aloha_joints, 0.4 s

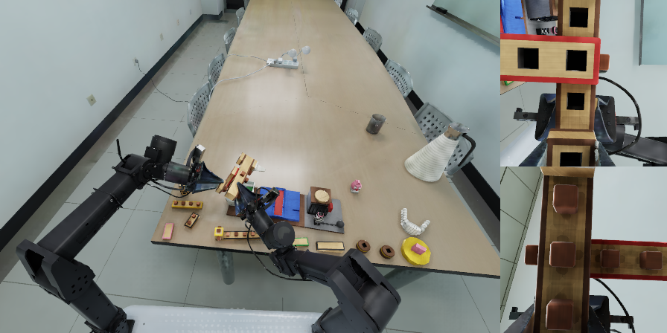R joints 39 89 33 79 -1 100, 332 -33 283, 71 60 37, 15 38 -91, 31. L joints -20 98 100 -48 59 -37, 334 25 306, 3 -93 -37, -16 -37 92, 31. Camera -64 -69 820, 67 0 -74, 2 -100 2
[-0.353, 1.714, 1.740, -0.835, 1.029, -0.640, 0.35, 0.678, 1.560, 0.572, 1.386, -0.017, 1.746, 0.36]

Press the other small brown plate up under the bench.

[-0.365, 1.704, 1.716, -0.801, 1.021, -0.663, 0.00, 0.678, 1.560, 0.572, 1.386, -0.016, 1.746, 0.00]
